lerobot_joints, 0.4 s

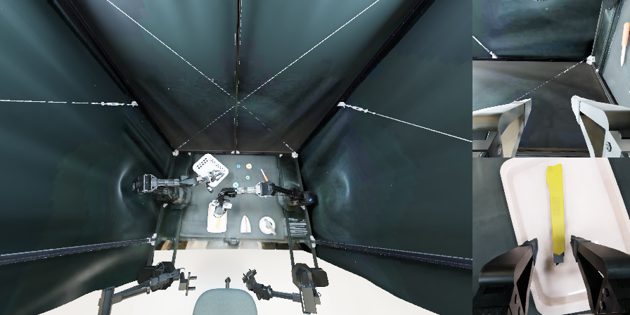R joints -1 49 -32 39 69 -90, -130 106 44, -59 12 -80, 21 98 -1, 34. L joints 17 -19 60 -4 -41 92, 125 88 275, 31 -95 2, 0 -2 -100, 43. Camera -241 1 1259, 45 -1 -89, 1 -100 2
{"right_j1.pos": -0.7, "right_j2.pos": 48.8, "right_j3.pos": -31.6, "right_j4.pos": 39.2, "right_j5.pos": 68.7, "right_j6.pos": -90.4, "right_grip.pos": 55, "left_j1.pos": 16.7, "left_j2.pos": -19.3, "left_j3.pos": 59.5, "left_j4.pos": -3.5, "left_j5.pos": -41.2, "left_j6.pos": 91.7, "left_grip.pos": 69}

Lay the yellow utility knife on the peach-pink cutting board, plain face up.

{"right_j1.pos": -3.1, "right_j2.pos": 37.4, "right_j3.pos": -26.4, "right_j4.pos": 38.2, "right_j5.pos": 74.4, "right_j6.pos": -88.9, "right_grip.pos": 55, "left_j1.pos": 16.7, "left_j2.pos": -18.6, "left_j3.pos": 59.4, "left_j4.pos": -3.5, "left_j5.pos": -41.3, "left_j6.pos": 92.0, "left_grip.pos": 70}
